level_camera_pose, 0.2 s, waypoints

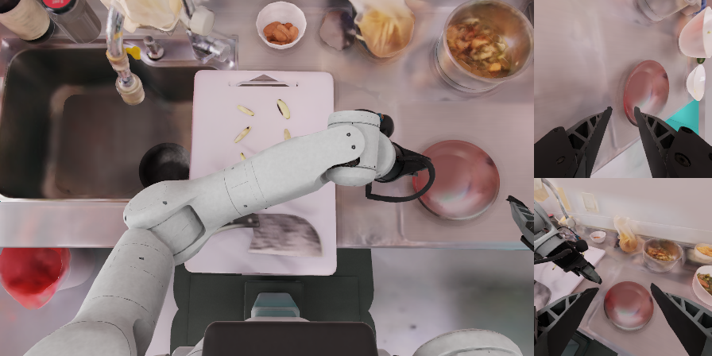R 412 601 110, -33 58 74, 92 3 38, 82. L 267 773 186, 57 82 6, 82 -55 -14, 38. Camera 861, -1 98 21, 100 1 0
R603650278467558574592503538082 L567693297557582506582445486038

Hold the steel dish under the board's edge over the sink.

L570695297557582505582444487037
